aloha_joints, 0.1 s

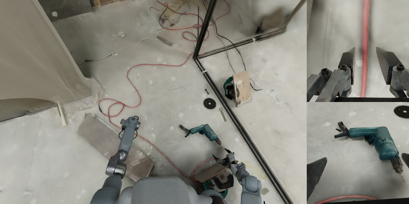R joints -108 58 64 95 22 -4 -45, 306 -458 235, 75 30 -59, 38 -92 1, 101. L joints 30 -87 -12 -39 -88 7 -66, 537 208 19, 7 16 -99, 93 -38 1, 30. Camera 78 17 1524, 45 -1 -90, -3 -100 0
[0.532, -1.518, -0.212, -0.679, -1.541, 0.128, -1.159, 0.30, -1.887, 1.008, 1.114, 1.664, 0.388, -0.064, -0.790, 1.00]

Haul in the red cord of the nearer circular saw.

[0.527, -1.513, -0.184, -0.668, -1.567, 0.114, -1.151, 0.00, -1.887, 1.008, 1.114, 1.664, 0.388, -0.064, -0.790, 1.00]
